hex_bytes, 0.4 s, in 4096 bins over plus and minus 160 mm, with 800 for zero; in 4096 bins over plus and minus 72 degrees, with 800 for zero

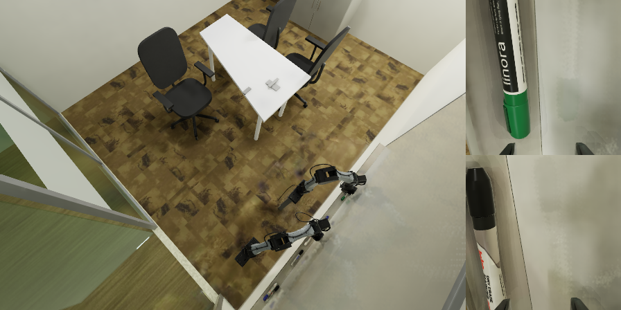R 579 1628 77, 34 89 -29, 58 -44 -68, 28. L 880 1658 390, 26 90 -34, 64 -43 -64, 28. Camera 1735, 0 92 40, 100 0 0

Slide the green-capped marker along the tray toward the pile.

7D47758F080D802802B537E17A988580D7F4806B5C
